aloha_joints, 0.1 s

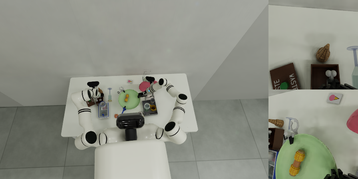R joints 54 87 46 45 -67 59 -3, 421 -95 114, 7 56 -82, 15 -82 -55, 5. L joints -86 -84 38 -60 19 -13 -11, 479 261 77, 34 0 -94, 2 -100 0, 8. Camera -187 -10 1438, 46 -3 -89, -9 -100 -1
[-1.508, -1.465, 0.665, -1.040, 0.328, -0.221, -0.183, 0.11, 0.949, 1.523, 0.807, 0.779, -1.174, 1.037, -0.048, 0.08]

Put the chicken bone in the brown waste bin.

[-1.457, -1.511, 0.654, -0.972, 0.329, -0.224, -0.172, 0.00, 0.949, 1.523, 0.807, 0.779, -1.174, 1.037, -0.048, 0.00]
